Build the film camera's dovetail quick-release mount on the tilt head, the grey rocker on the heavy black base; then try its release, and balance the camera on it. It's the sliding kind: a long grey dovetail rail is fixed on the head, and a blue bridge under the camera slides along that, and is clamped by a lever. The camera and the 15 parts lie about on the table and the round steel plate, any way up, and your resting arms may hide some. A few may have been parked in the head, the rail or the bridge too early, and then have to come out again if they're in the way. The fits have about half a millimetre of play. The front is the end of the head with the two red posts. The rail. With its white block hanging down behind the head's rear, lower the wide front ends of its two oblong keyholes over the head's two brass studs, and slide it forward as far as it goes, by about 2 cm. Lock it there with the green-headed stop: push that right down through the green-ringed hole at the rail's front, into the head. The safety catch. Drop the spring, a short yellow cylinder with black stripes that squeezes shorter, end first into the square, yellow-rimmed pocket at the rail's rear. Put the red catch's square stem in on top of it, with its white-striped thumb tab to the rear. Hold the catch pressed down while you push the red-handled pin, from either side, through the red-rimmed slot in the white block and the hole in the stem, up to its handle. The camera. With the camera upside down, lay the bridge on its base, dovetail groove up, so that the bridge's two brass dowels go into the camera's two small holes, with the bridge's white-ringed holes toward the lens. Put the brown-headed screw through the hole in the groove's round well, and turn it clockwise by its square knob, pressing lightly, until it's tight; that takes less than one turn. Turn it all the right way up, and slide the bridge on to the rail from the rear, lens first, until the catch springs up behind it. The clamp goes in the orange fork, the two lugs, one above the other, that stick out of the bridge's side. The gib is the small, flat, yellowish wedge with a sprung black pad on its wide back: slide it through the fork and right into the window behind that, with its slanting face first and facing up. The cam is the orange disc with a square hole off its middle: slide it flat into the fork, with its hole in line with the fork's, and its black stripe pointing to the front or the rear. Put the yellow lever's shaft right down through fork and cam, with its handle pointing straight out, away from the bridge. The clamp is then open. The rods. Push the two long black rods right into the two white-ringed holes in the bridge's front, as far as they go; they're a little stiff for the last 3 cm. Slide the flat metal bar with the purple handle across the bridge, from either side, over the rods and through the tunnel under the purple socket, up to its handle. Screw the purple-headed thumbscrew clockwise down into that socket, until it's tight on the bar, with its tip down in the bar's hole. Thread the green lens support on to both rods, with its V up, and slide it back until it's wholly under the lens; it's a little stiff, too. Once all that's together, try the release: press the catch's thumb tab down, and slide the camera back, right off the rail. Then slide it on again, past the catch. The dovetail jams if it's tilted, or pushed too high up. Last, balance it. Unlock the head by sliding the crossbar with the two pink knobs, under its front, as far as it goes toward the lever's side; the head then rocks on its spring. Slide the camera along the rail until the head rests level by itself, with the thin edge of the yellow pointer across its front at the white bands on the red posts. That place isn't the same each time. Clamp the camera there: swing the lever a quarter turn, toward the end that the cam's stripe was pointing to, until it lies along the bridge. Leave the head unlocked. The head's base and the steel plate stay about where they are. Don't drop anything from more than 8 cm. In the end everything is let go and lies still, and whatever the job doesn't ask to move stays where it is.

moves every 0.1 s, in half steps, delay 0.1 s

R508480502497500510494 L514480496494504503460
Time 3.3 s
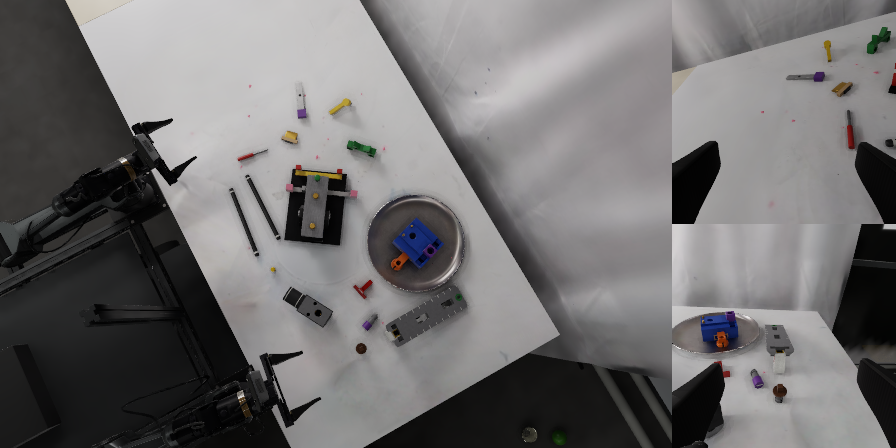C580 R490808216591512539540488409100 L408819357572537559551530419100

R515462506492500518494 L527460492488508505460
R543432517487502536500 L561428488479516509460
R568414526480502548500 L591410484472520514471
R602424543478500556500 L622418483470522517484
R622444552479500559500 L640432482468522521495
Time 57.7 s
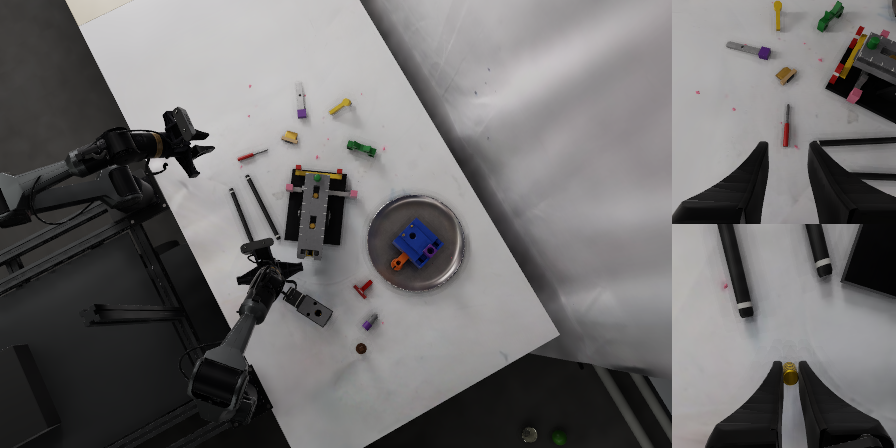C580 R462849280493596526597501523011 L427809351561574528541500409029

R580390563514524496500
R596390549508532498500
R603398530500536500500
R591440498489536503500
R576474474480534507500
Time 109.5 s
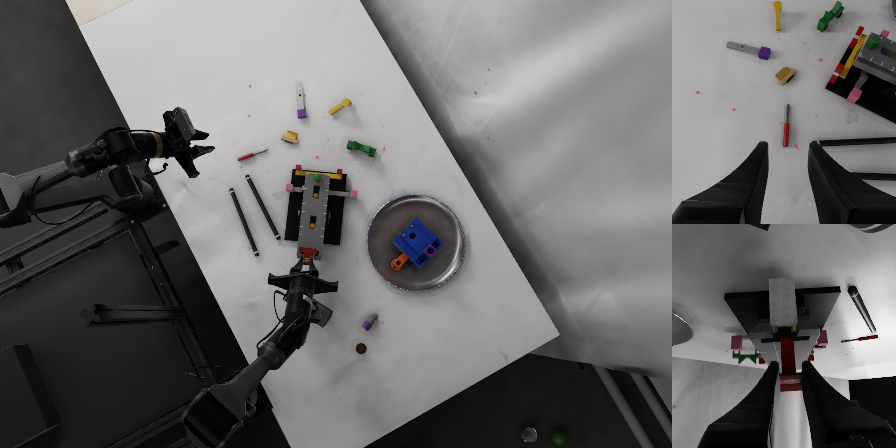C580 R486830282507570571401498511016 L427809351561574528541500409029

R504506500
R504506500
R504506500
R504504500
R504504500
R504504500
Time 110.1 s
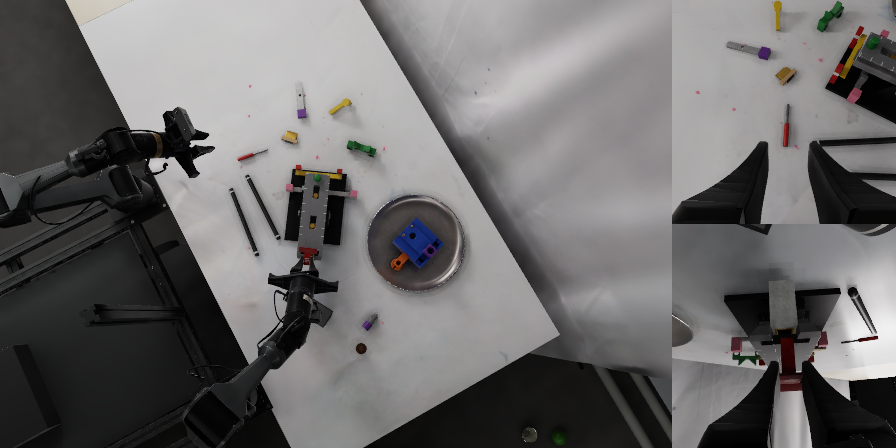C580 R486830282507570571401498511016 L427809351561574528541500409029

R504504500
R503504499
R503504499
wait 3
R500504500
R500506500
R500506500
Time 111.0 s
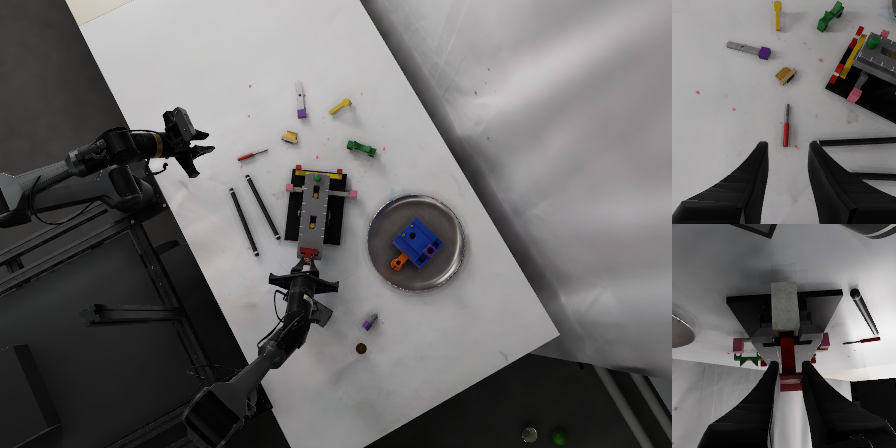C580 R486831282508570571401498512016 L427809351561574528541500409029

R500506500
R500506500
R499506502
R499506502
R500506500
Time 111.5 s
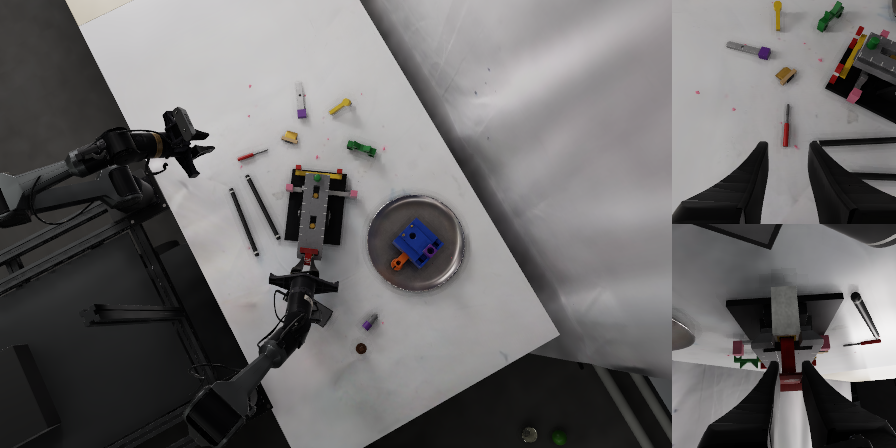C580 R486832282508570571401498512016 L427809351561574528541500409029

R500506500
R500506500
R500504500
R500504500
R500504500
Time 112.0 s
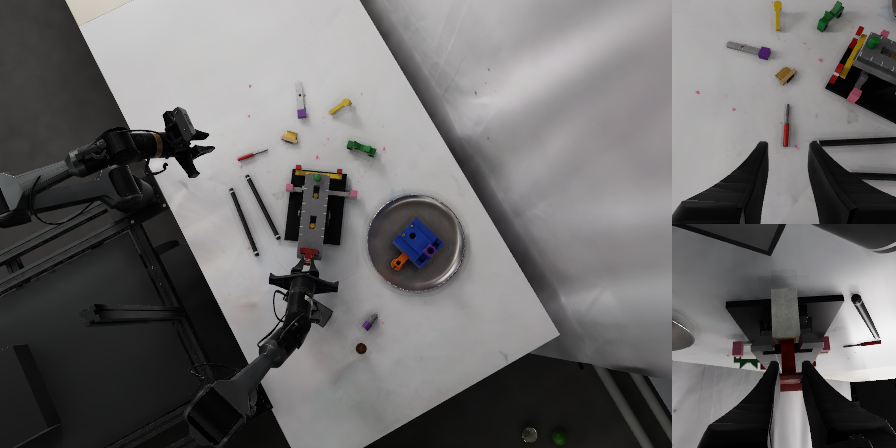C580 R486833282508570571401499512016 L427809351561574528541500409029

R500504500
R500504500
hold
R500504500
R500504500
R500504500
R500506500
R500506500
R500506500
